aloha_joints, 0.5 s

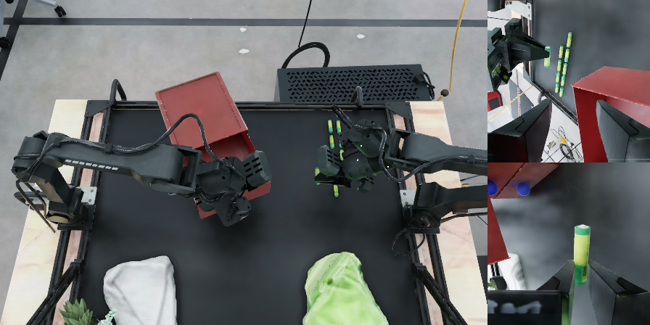R joints -20 56 35 -28 -15 75, 57 -183 153, -1 70 -72, -1 -72 -70, 9. L joints -6 102 95 -43 -21 77, 7 -17 255, 28 -64 -72, -14 71 -69, 34. Camera -309 -5 1037, 42 1 -91, 1 -100 -1
[-0.112, 1.775, 1.660, -0.754, -0.369, 1.336, 0.43, -0.352, 0.977, 0.615, -0.481, -0.253, 1.309, 0.12]

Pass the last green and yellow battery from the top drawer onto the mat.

[-0.208, 1.797, 1.675, -0.835, -0.544, 1.195, 0.50, -0.373, 1.022, 0.638, -0.612, -0.216, 1.257, 0.00]
